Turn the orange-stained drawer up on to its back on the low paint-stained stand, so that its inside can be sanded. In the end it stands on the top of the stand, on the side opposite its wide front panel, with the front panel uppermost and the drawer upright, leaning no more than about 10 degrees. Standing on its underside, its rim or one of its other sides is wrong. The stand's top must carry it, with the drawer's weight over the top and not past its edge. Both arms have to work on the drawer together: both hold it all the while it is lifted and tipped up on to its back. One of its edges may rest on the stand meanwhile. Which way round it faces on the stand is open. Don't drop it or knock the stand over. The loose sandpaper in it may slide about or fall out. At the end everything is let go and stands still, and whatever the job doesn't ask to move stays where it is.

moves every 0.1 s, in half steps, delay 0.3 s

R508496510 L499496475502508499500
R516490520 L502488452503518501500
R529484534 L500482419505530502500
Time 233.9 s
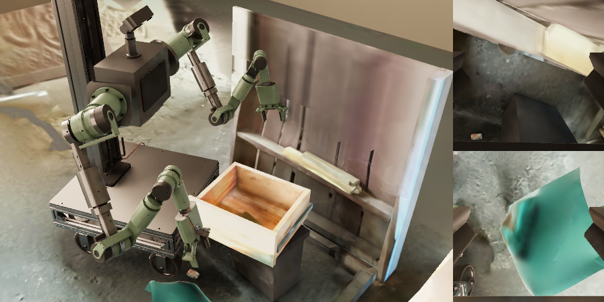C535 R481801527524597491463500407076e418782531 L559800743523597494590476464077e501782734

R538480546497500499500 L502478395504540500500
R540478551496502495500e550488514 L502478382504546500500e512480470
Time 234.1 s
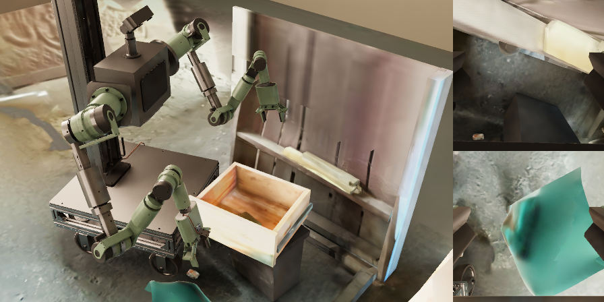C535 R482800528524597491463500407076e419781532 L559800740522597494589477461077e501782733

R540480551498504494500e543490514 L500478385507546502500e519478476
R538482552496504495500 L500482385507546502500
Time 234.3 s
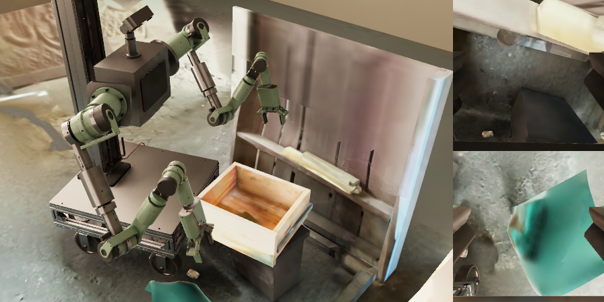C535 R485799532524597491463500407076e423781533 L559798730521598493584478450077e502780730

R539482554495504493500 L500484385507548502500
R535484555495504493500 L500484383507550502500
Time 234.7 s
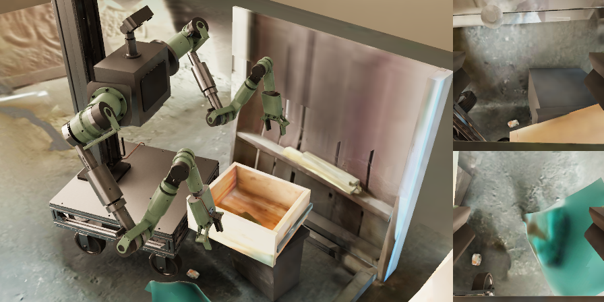C535 R493795543527596488459500409076e433779539 L558795706516598491563483424077e504775722

R534490562495504491500e530494536 L501494387509558501500
R530492564495506491500e526496535 L502498390509560501500
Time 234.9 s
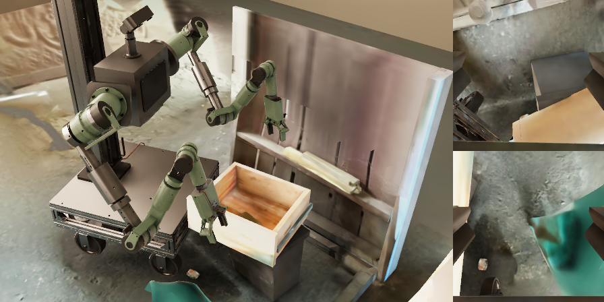C535 R497794548529595486457500410076e436779543 L558794693513599491547486413077e506772718

R525496563495506493500 L502500390510558503500
R521500563495506493500 L502504395508558504500e551444481
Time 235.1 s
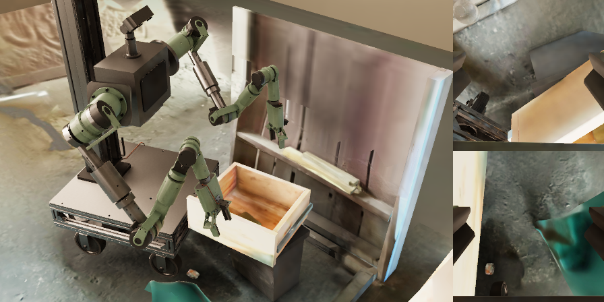C535 R500793555531594484454500411076e440779548 L557794680510599491529489405077e509769716

R519502563495506491500 L502506401507560502500e555438486
R515506563495506491500 L504514413509560501500
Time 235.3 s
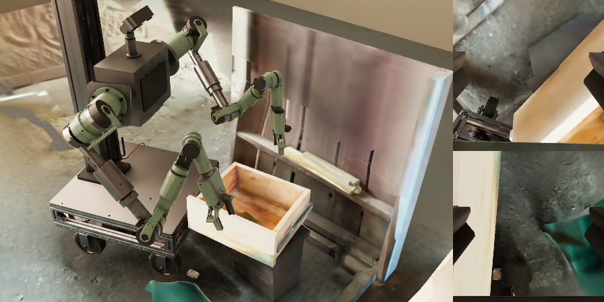C535 R503793561533593481452500413076e442779551 L558794669507600493508492401077e513764713

R512508562495506493500 L505516415510558503500
R507508549496504495500 L504512437507544502500
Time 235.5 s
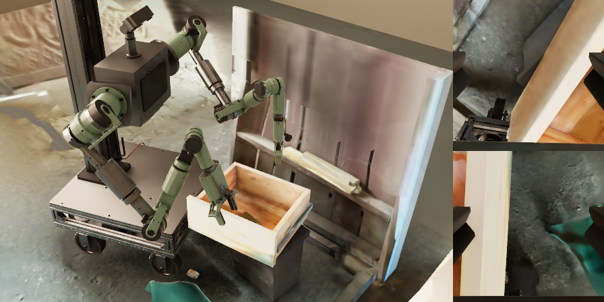C535 R505793568535591479449500414076e443779557 L556796657503600494485495401077e517758710

R505506537496502495500 L504506454504532500500e524452485
R502502518 L505502479502518499500e521470499
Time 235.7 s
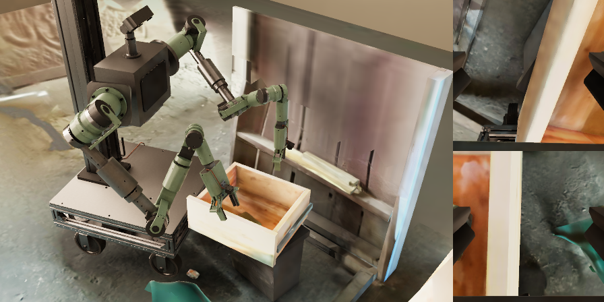C535 R507794574537590477447500415076e444780562 L557798649502600497464498407077e520752708

R500498504 L507496495
L505496502
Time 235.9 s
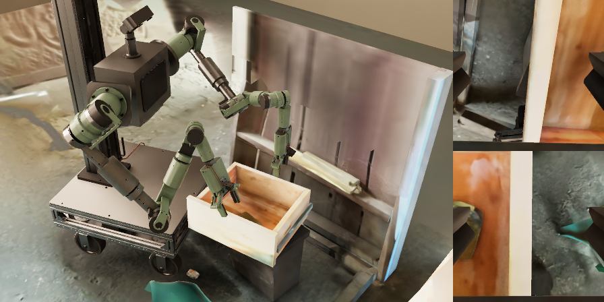C535 R507795579538589475445500416076e443780566 L557800642500600499450499413077e522747704

L505496502
L505496502
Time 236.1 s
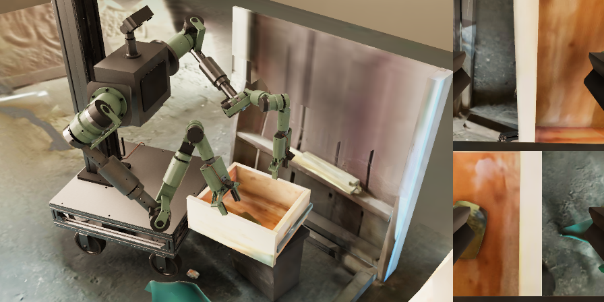C535 R508795581539589475445500416076e443781567 L556800640500600499446499416077e523744704

L505496502
L503498501
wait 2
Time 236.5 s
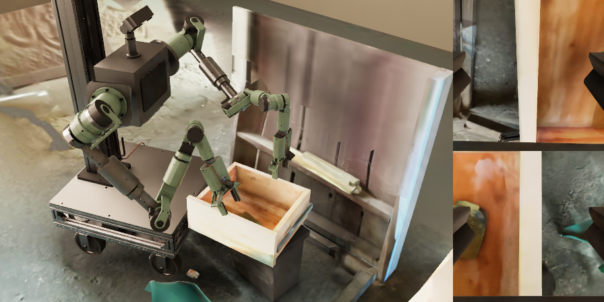C535 R508795581539589475445500416076e443781567 L556800640500600499445499416077e523744704

R500522500 L502524499
R500544500 L499548498
R497560499500500500477 L497566499501500502476
R497564499500500500477 L498572501500500500476e501518519
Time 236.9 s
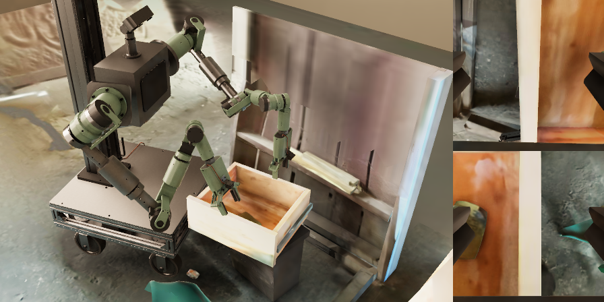C535 R508795581539588475445500416076e442781567 L557801640501600499445500416077e523745704

R497552499501500502471 L499560503500500500471e505514519
R497540499501500502489 L496546501501500502490
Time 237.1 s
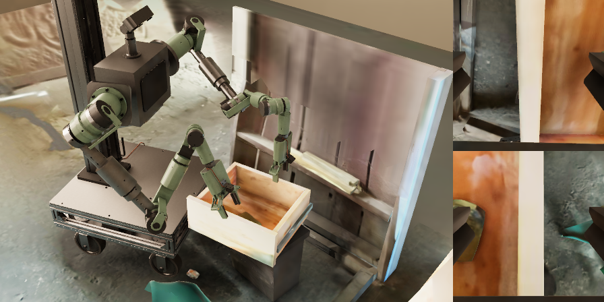C535 R508800581540588475445501416074e438783566 L557806640501600499445500416074e523746705

R498520501500500500460 L500522500500498500460
R498506501498500501460 L500506500500500500460
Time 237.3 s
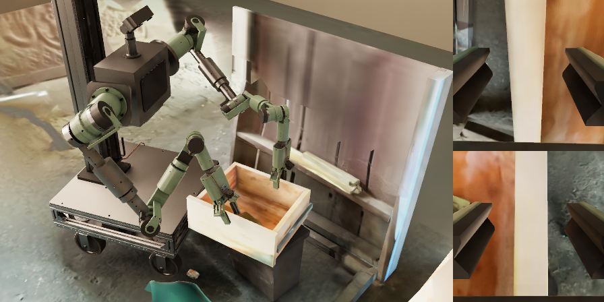C535 R508807581539588475445500416049e434786566 L556813640500600499445500417048e522748706

R500500500498500501469 L499500498500500500470
R500500500500500500480 L499500498500500500481
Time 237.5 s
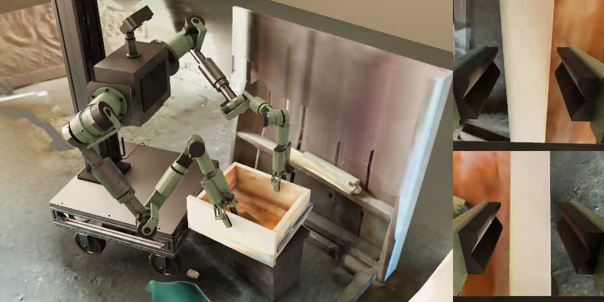C535 R508810580539589475445501416037e431787565 L557817640500600499446500416036e522749707

R500500500500500500479 L500500500500500500481
R500500500500500500479 L500500500500500500481
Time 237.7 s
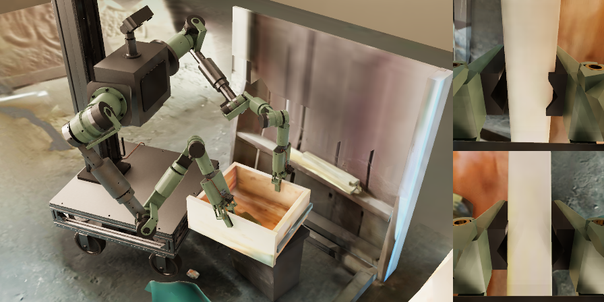C535 R507811581539589475445500416021e431787565 L557817640500600500446500416020e522749707

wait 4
R500488500 L500486500
R500474500 L500474500
R510470498500494500490 L498472507500496500490
R519472495499490498490 L498472511500490500490
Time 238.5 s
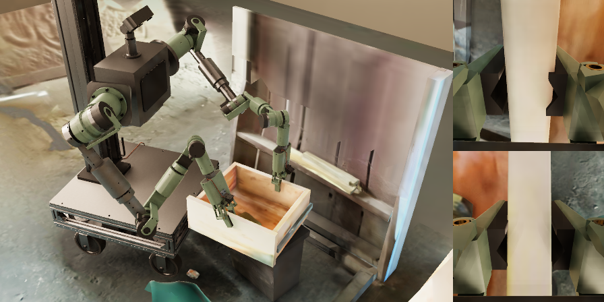C535 R507811581538589474445500416021e431787565 L557817640500600500446500416020e522749707

R537480495499482498490 L496480523500482500490e521506528
R549488495500474500490 L492488535500474500490e521514539
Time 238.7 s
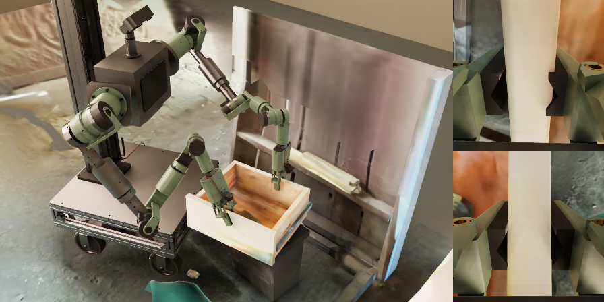C535 R507808581538589475445500416021e433786565 L556815641500600500446500416020e523749707

R562488494500468500490 L485492542500468500490
R568488494500464500490 L482490543500464500490
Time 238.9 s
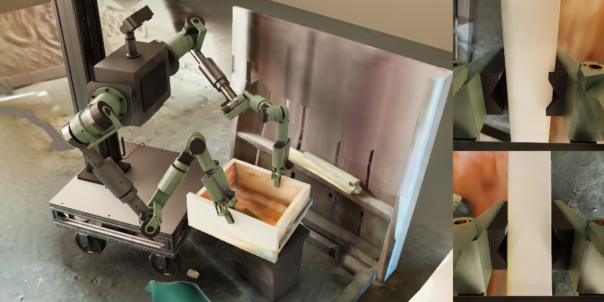C535 R509806580540589476449500414021e435785564 L556812642500600500450500414020e524749709

R571488497499464498490 L479490542500464500490
R570488500499464498490 L474492539500464500490e499528532
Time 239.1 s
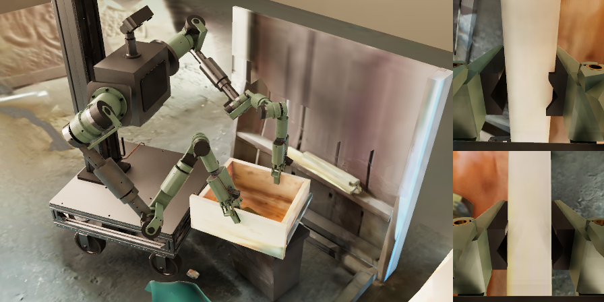C535 R515805580542589481458500409021e438783561 L555811646500600501459500409020e525751713

R569490502500462500490 L470496534500464500490e498524530
R568492505500464500490 L469496531500464500490
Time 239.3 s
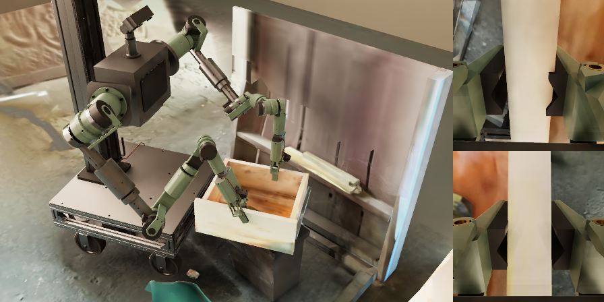C535 R522804580544589487471500404021e440781557 L553810651500600501472501404020e525754716

R567494509500464500490 L465498526500464500490
R566496512500464500490 L463500522500464500490
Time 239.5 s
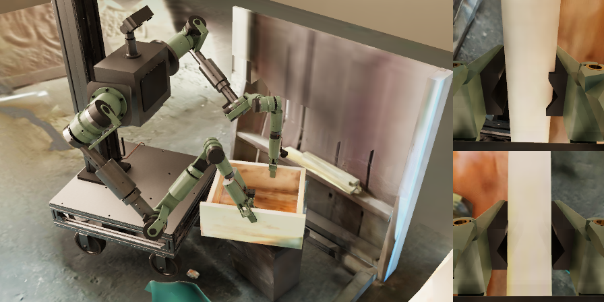C535 R530803580545589493484500401021e443779554 L550809655500600501485501401020e524757718

R562498513499464498490 L462502518500464500490e484522514
R561500516500464500490 L459502515500464500490e488520515
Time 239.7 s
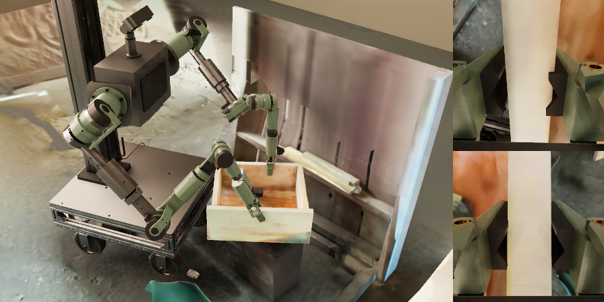C535 R537803581546589499498500400021e447776551 L547809658500600501499501400020e523760720

R559502521500464500490 L459504511500464500490
R558502524501464497490 L457506505500464500490
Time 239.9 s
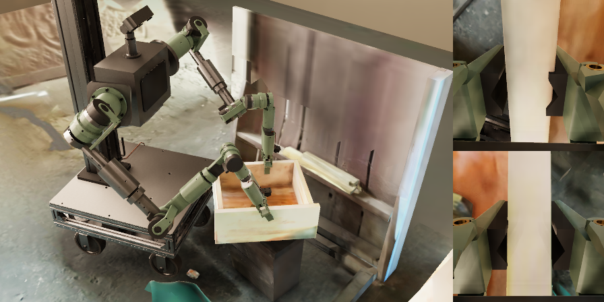C535 R543803582545589506512500401021e450773549 L543809660500600501512501401020e520763721

R554506525502464499490 L454510502500462500490
R553508528500462500490 L452510498500462500490e480516503
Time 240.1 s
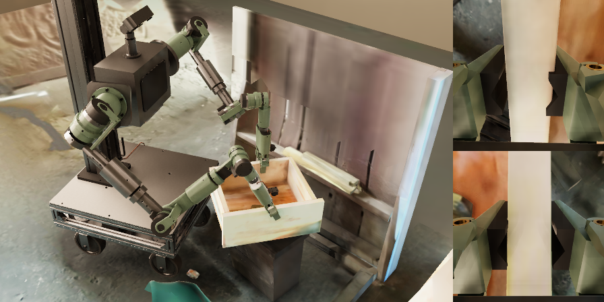C535 R550803585544589512525501403021e453770548 L538809661500600501525501403020e518765722

R550506531499464498490 L452512492500464500490e486510503
R547506534499464498490 L455512489499466498490
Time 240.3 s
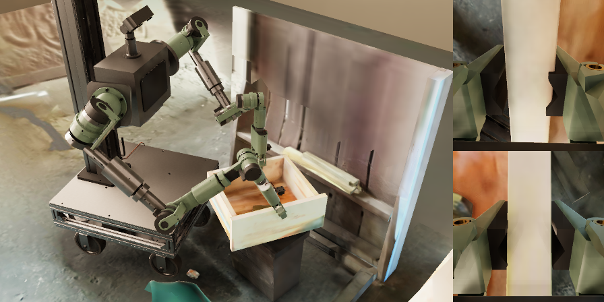C535 R555804587542589518538501407021e457767547 L534810662500600501538501408020e515767721

R538506533500468500490 L457512488500468500490
R532504529500470500490 L461512487500470500490
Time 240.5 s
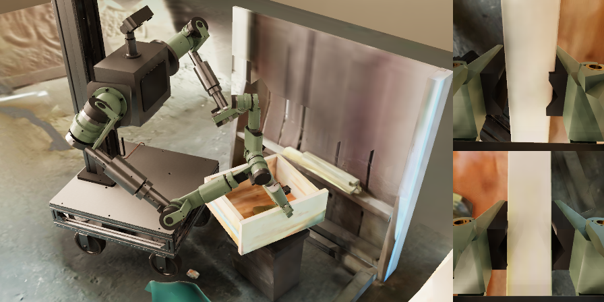C535 R560805590539589524550501414021e461763548 L528811661500600501551501414020e512769721

R520504520500480500490 L472508489500480500490e506498504
R514502516502486499490e513488523 L483504494500486500490e526490512
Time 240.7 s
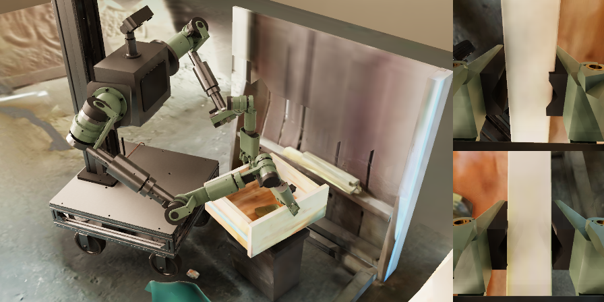C535 R565806594537589529561501421021e465760550 L524812660500600501561501421020e509770721

R507508508502494499490e503500520 L495508498
R504512505 L499514498
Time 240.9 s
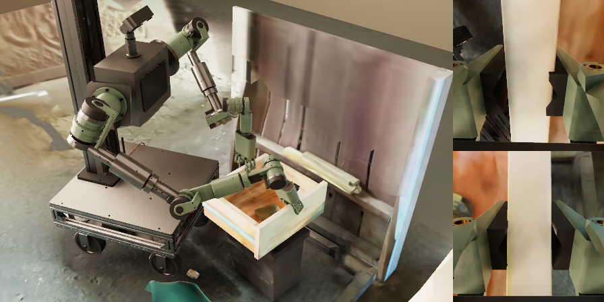C535 R567807596533589532569501427021e468757551 L520813658500600501569501428020e506771719

R502516499 L503516501e523494517
R502516499 L503514501e530490519
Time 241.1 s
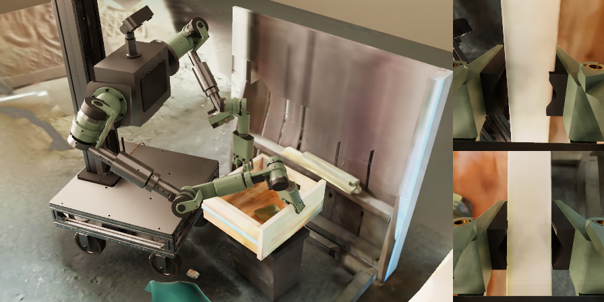C535 R568808598532589534572501430021e469756553 L518814657499600501572501431020e508771720

R502508499 L503508501
hold
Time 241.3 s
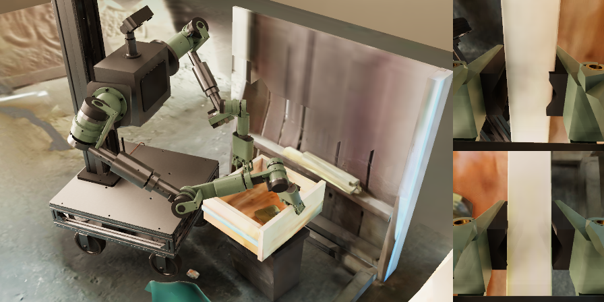C535 R568810598532589534572501430021e469756554 L518815657499600501572501431020e509771721

hold
hold
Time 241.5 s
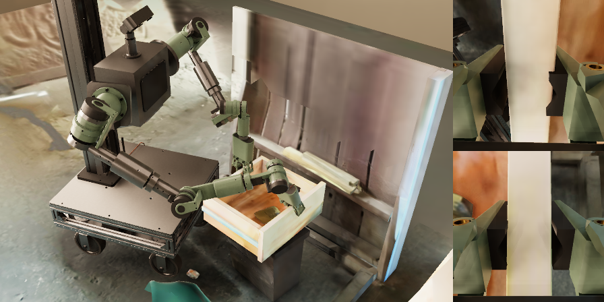C535 R568811598532588534572501430021e468757554 L518817657499600501572501431020e512770723

L501500502500500500522
L500500500500500500522
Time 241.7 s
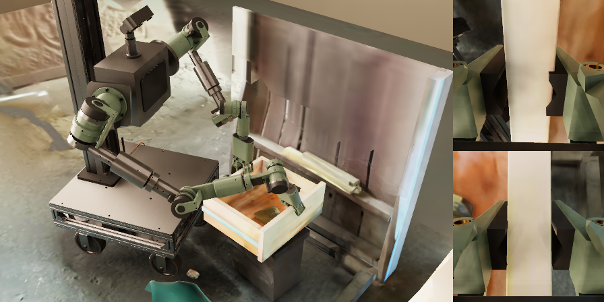C535 R568811598532588534572501430021e468757554 L518817657499600501572501431020e512770723

L500498500500500500521
L500500500500500500507
hold
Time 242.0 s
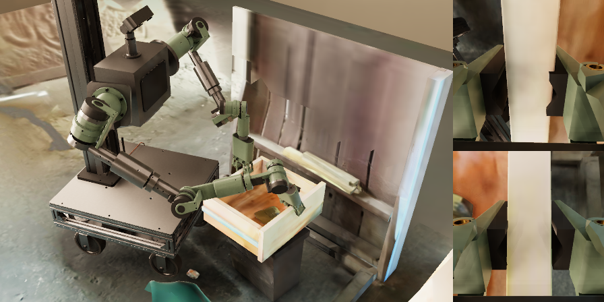C535 R569811598532588534572500431021e468757554 L518817657499600501572501431028e512770723

hold
hold
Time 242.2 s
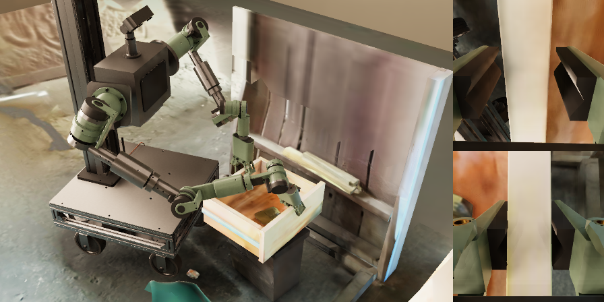C535 R569811598532588534573500432021e468757554 L519816657500600500572501431041e512770723

L500472500500500500527
L500446500500500500527
L502438499499518503520
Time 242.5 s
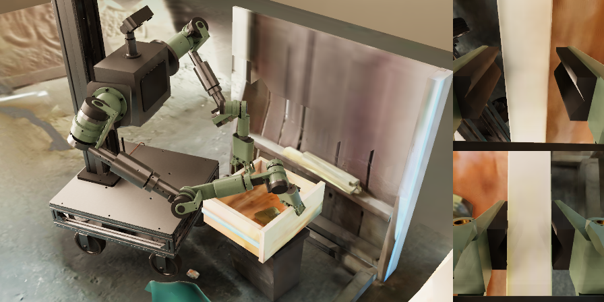C535 R569811598532588534573500432021e468757554 L519816657500600500572501431041e512769723

L502440499500536506505e555454493
L511448502500552511500e570444504
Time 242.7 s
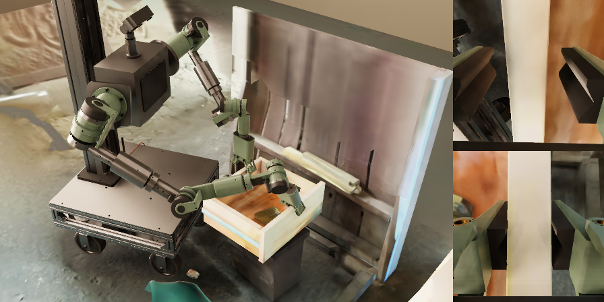C535 R569811598532588534573500432021e468757554 L520813658500600501572501431055e513768722

L525456506500562511500
L539466509500564511500
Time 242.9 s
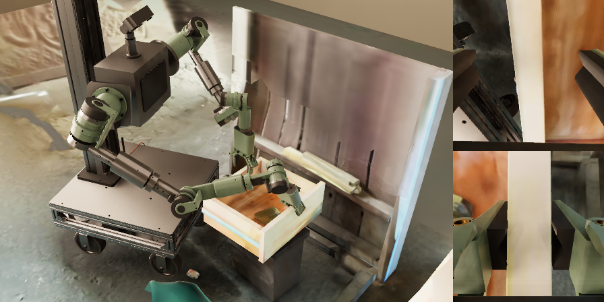C535 R569811598532588534573500432021e468757554 L519807658498600501566502425067e517765720

L549474512500564513500
L566482516500562513500
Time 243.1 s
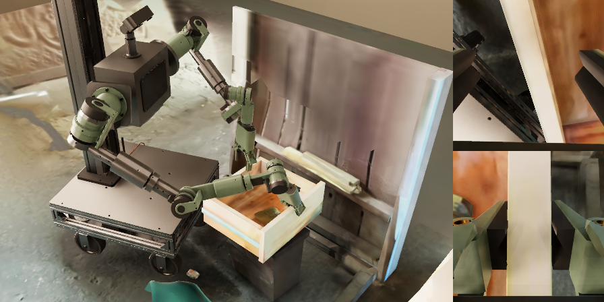C535 R569811598532588534573500432021e468757554 L520801658494600501547504412067e523759720

L576488517499564513500
L586494520499562513500
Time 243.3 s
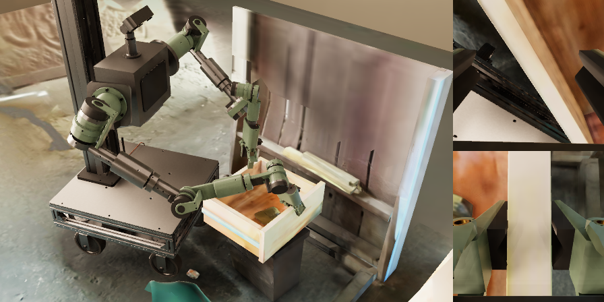C535 R569811598532588534573500432021e468757554 L524798659490599503523505403067e529754721

L589498523500562513500
L582504521500562511500
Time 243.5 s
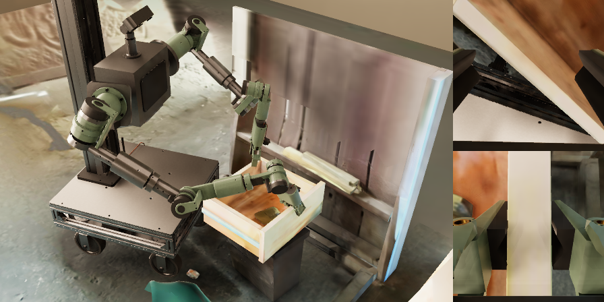C535 R569811598532588534573500432021e468757554 L531797661486599506498506400067e534748723

L573508518500562511500
L547510511502552510500
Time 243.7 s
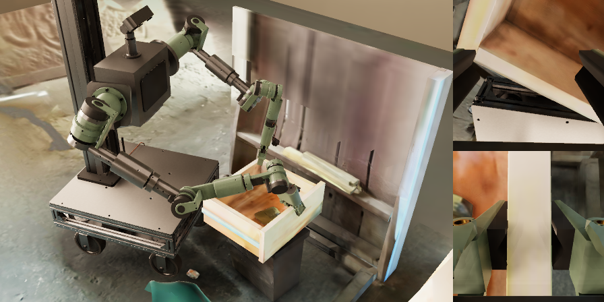C535 R569811598532588534573500432021e468757554 L540797663483598509472504404067e539743724

L525508504501540508500
L509504501500520504500
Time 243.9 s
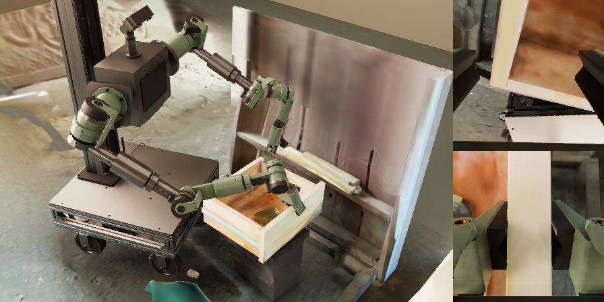C535 R569811598532588534573500432021e468757554 L548798665482597513449502414067e542737724

hold
hold
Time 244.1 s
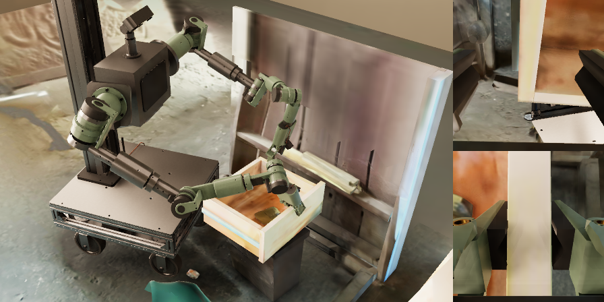C535 R569811598532588534573500432021e468757554 L553799667481597517435501424067e543734722

hold
L496526495
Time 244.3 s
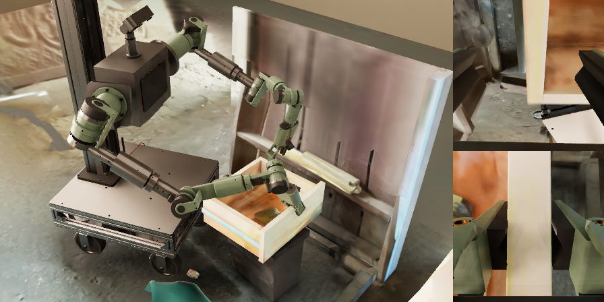C535 R569811598532588534573500432021e468757554 L554799667481596518431500428067e543733721

L493550492
L492564495500500500485
L494570496500500500485
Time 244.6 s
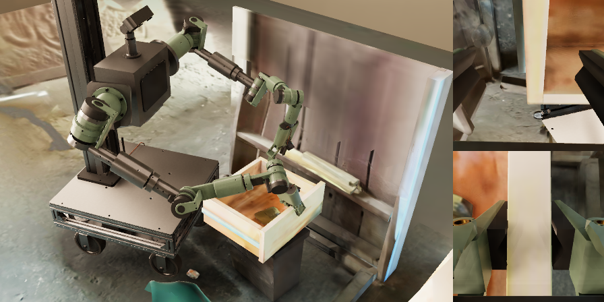C535 R569811598532588534573500432021e468757554 L554800667481596518431500428067e542733721

L497558499500500500478
L498544501500500500491
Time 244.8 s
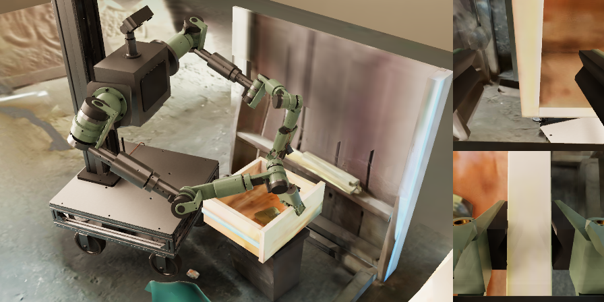C535 R569811598532588534573500432021e468757554 L553805666481597518431500427066e541736721

L498522501500500500460
L498506501500500500460
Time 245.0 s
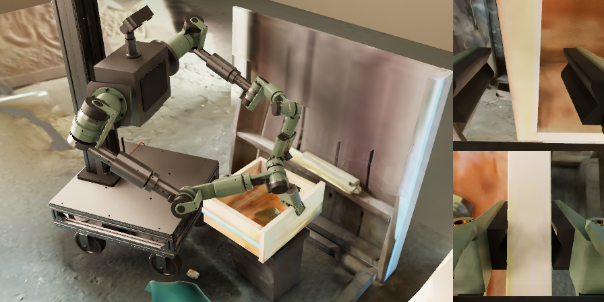C535 R569811598532588534573500432021e468757554 L553812665481597518431500427048e539738721

L500500500500500500471
L499500498500502500481
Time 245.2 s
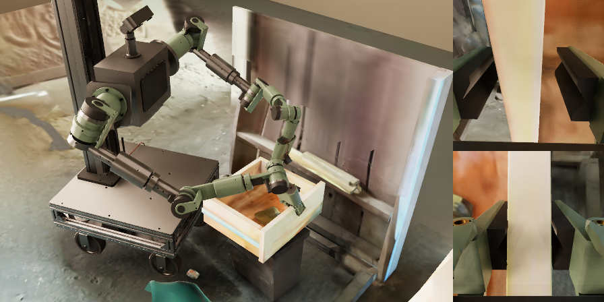C535 R569811598532588534573500432021e468757554 L553816666481597518431500427035e539740721

L499500498500502500481
L499500498500500500481
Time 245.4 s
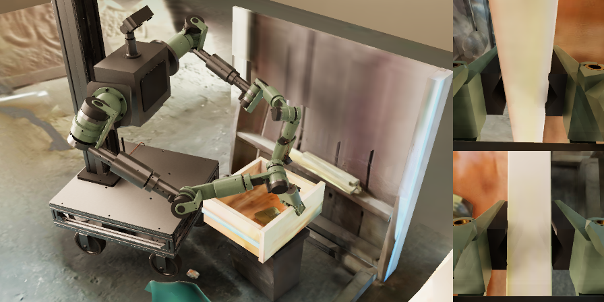C535 R569811598532588534573500432021e468757554 L553817666481597518432500427020e539740721

hold
hold
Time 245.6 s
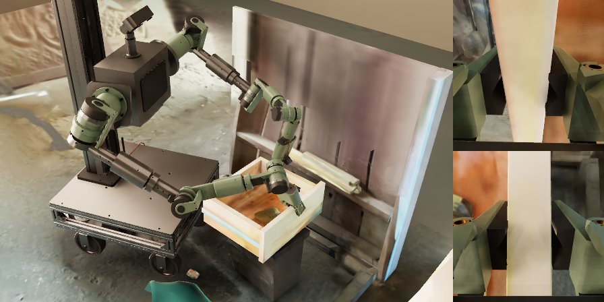C535 R569811598532588534573500432021e468757554 L553817666481596518432500427020e539740721

hold
hold
